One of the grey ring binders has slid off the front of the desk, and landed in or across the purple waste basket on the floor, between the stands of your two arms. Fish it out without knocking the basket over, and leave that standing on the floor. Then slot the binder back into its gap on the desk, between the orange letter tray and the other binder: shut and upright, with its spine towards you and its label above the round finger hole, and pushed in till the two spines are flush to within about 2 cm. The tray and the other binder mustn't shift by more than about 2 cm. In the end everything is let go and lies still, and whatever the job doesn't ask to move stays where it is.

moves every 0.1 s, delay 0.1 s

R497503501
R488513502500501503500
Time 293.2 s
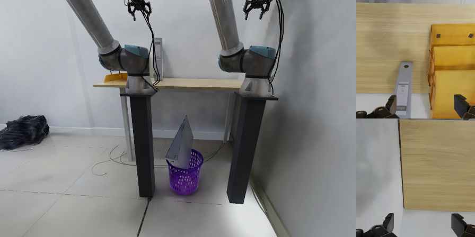C520 R621432542506587549400504506087 L436434552501587549400500503087

R473529504499501505500
R455547505498502509500
R437566504497503512500
R419583500495504514500
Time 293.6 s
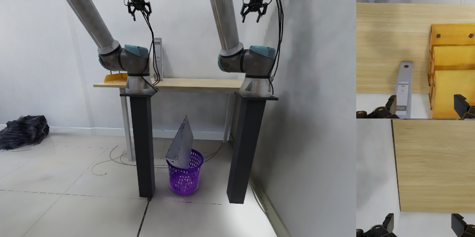C520 R616438543503588548400500507087 L436434552501587549400500503087

R405597492493505516500
R423578490494504512500
R416586480493505512500
R411592469492506512500
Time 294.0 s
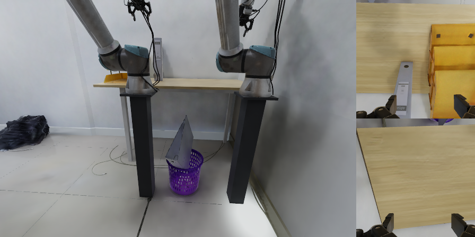C520 R596459542494590544401488510087 L436434552501587549400500503087

R429574473494505510500
R423582461492505510500
R422586451492505510500
R439569458493504508500
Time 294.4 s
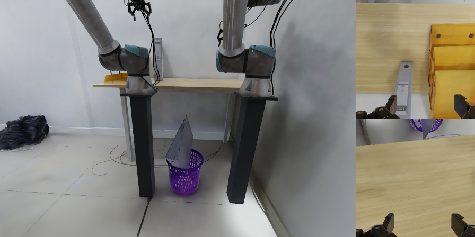C520 R577478535488591539403480516087 L436434552501587549400500503087

R439573449492505508500
R443572444492505507500
R447571440492505506500
R454565443493504505500
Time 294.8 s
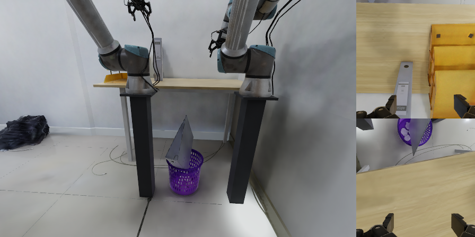C520 R562496523483593533405475521087 L436434552501587549400500503087

R466550454494503504500
R479533468496502502500
R488519481
R494510490
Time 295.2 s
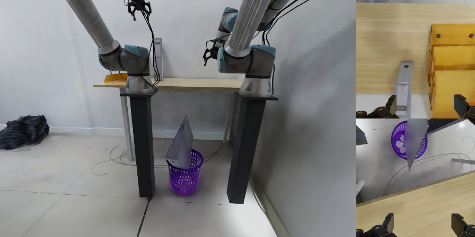C520 R553509511480594529407473525087 L436434552501587549400500503087

R497504495
R499502498
hold
hold
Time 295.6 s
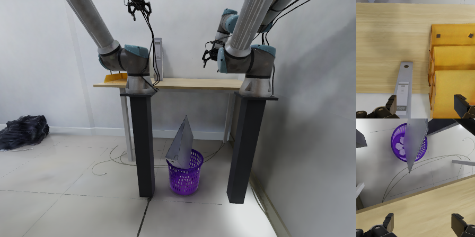C520 R552511509480594528407473525087 L436434552501587549400500503087

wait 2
R499500500
R496502500499501500500
R490505499497501500500
R483510497495501499500
R475515496493502498500
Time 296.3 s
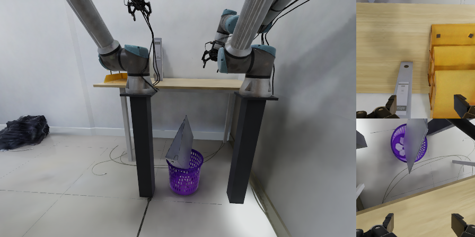C520 R551512509481594527407473526087 L436434552501587549400500503087

R467520494492502496500
R458527491491503495500
R450535486491503493500
R443544481492503491500
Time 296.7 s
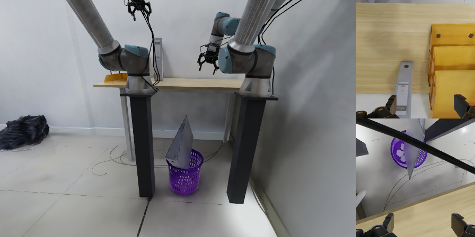C520 R544517507483596521407478529087 L436434552501587549400500503087

R437553473493504490500
R433562465495504488500
R431570455498504488500
R432577445501503488500
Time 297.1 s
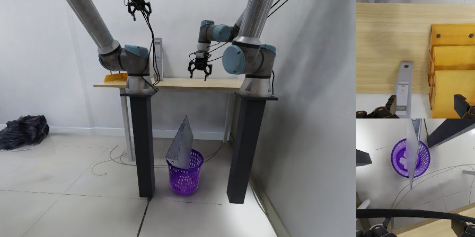C520 R530528501492599515407487533087 L436434552501587549400500503087

R436583435504503488500
R444586428506503489500
R453587423508502490500
R464585421509502492500
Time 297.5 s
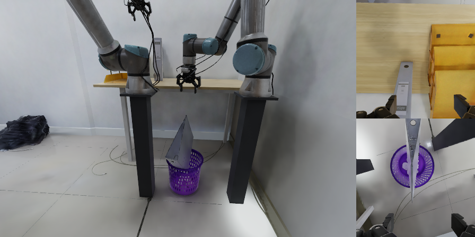C520 R514547487503599517407496536087 L436434552501587549400500503087

R475581423510501494500
R484574428510500496500
R492565436510500498500
R497553448508500499500
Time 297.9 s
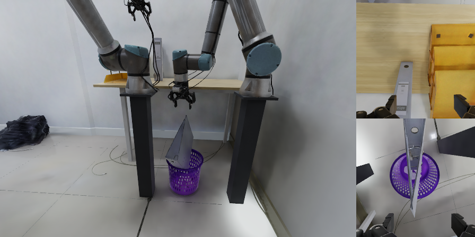C520 R507567469509597524407499537087 L436434552501587549400500503087

R500539462506500499500
R500525476504500500500
R500514486
R499507493
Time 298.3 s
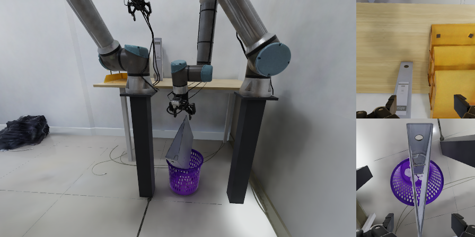C520 R507577458509595530407498537087 L436434552501587549400500503087

R499503497
R499502499
hold
hold
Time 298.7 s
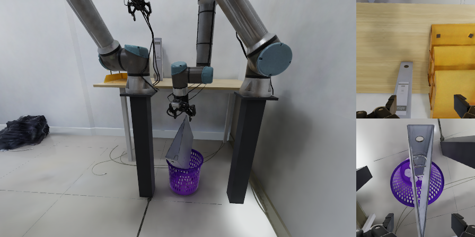C520 R507578457509595531407497536087 L436434552501587549400500503087

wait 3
R500510504
R501534512
R504558519501501500500
R506564521
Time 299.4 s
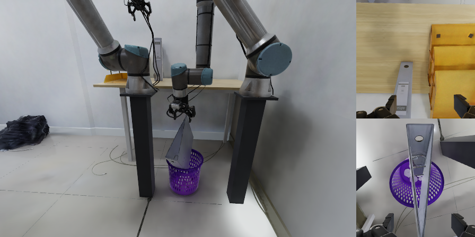C520 R507581458509595531407497536087 L436434552501587549400500503087

R506552517
R506535511
R504519506
R502509503
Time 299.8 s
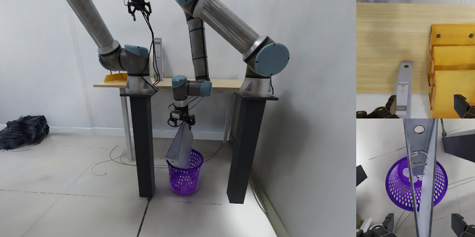C520 R508594462509594531407497537087 L436434552501587549400500503087

R501504502
R501502501
hold
hold
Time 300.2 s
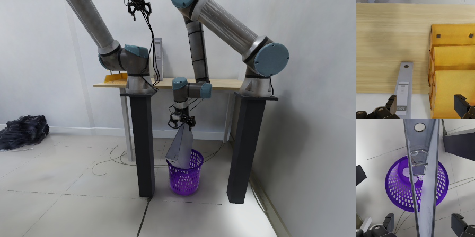C520 R508596463509594532407497537087 L436434552501587549400500503087

hold
hold
hold
R500499500500500500460
R500499500500500500460
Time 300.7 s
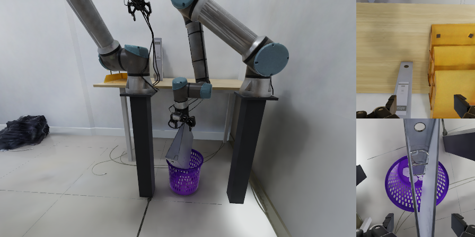C520 R509596463509594532407497537087 L436434552501587549400500503087

R500499500500500500460
hold
R500499500500500500460
R500500500500500500460
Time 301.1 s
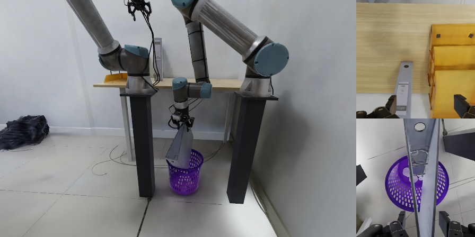C520 R509596463509594532407497537051 L436434552501587549400500503087

R500500500500500500460
R500500500500500500460
R500500500500500500467
R500500500500500500473
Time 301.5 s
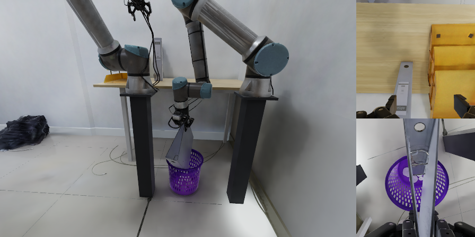C520 R509596463509594532407497537027 L436434552501587549400500503087

R500500500500500500473
R500500500500500500473
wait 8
R501490501499500500490
R501480503497500501490
R503464507494500502490
R504452511492500503490
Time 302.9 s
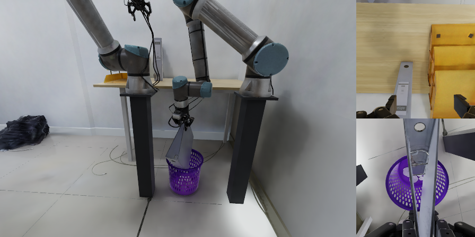C520 R509594463509595531407497537027 L436434552501587549400500503087

R505437514490500505490
R506426516489501506490
R505417511490500504490
R504411507492498502490
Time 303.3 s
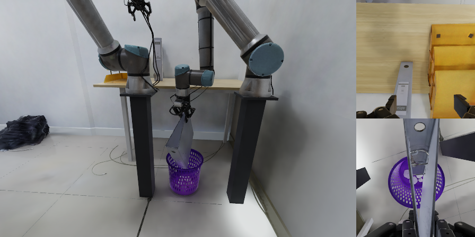C520 R510580466506597523407497538027 L436434552501587549400500503087

R500414494493493495490
R497418484494488490490
R494428474494483484490
R491435467495480481490
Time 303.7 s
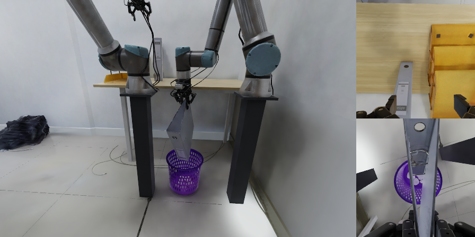C520 R510560466508598517406502534027 L436434552501587549400500503087

R490442464496478479490
R490447462497478477490
R489452461498477477490
R488455460498477476490
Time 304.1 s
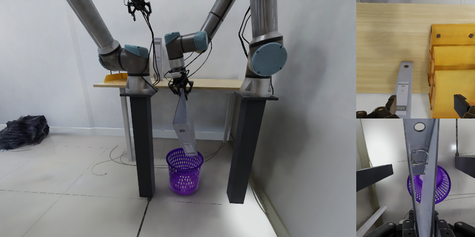C520 R508546458522596516403519517027 L436434552501587549400500503087

R488458460499477476490
R488460461500478476490
R488463462501478475490
R488464463503478475490
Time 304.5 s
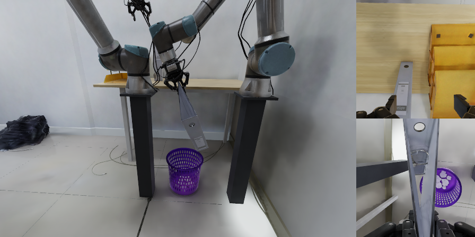C520 R505536448537590521408538498027 L436434552501587549400500503087

R487466464504478475490
R487467466505478475490
R487469468506478475490
R487470470508478475490
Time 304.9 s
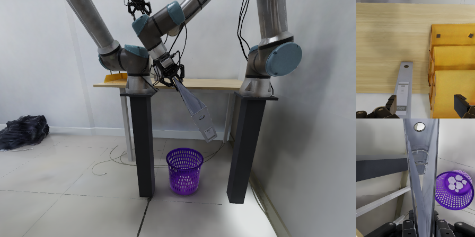C520 R503528440550580532419557484027 L436434552501587549400500503087

R487471473509479476490
R487471475510479476490
R488472480512479476490
R488472483513480476490
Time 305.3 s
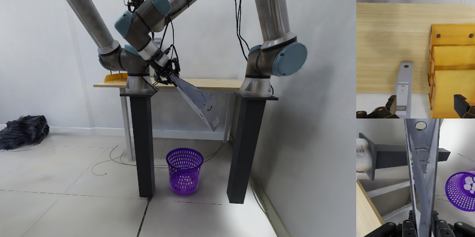C520 R500521433558567547436573476027 L436434552501587549400500503087

R490471490514481476490
R491470495515481476490
R493469504516482477490
R495469511517483477490
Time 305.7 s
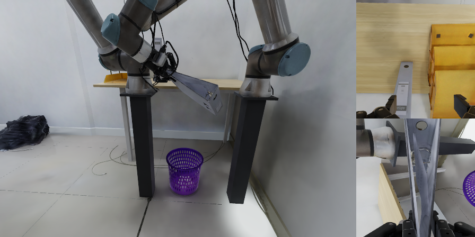C520 R497514430561548563456586476027 L436434552501587549400500503087

R497467522518483477490
R499466531519483477490
R500460544519483479490
R501454554520482480490
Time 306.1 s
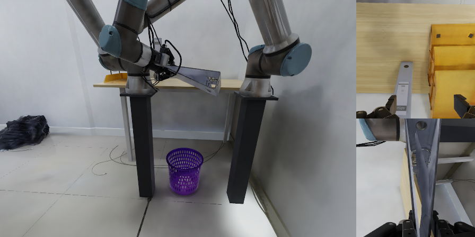C520 R497506435558526577476596485027 L436434552501587549400500503087

R500450561519482483490
R501448565517481486490
R499451561514483491490
R498455557512484494490
